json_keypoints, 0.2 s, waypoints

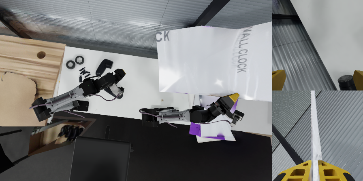R 114 -499 550, 57 -39 72, 41 -63 -66, 5. L 187 22 192, 40 -59 -71, -53 48 -70, 84. Camera 6 -6 1390, 10 -7 -99, 10 -99 8
{"right": {"points": [44.9, -453.2, 463.0, 108.5, -491.7, 558.0, 118.7, -507.3, 541.5]}, "left": {"points": [139.7, 91.9, 277.2, 159.7, 46.4, 156.2, 215.2, -3.3, 228.7]}}

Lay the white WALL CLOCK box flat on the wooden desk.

{"right": {"points": [51.7, -432.9, 469.4, 109.8, -470.4, 568.0, 119.7, -482.6, 555.5]}, "left": {"points": [141.9, 101.8, 282.7, 170.2, 48.2, 166.9, 218.7, 2.3, 246.6]}}
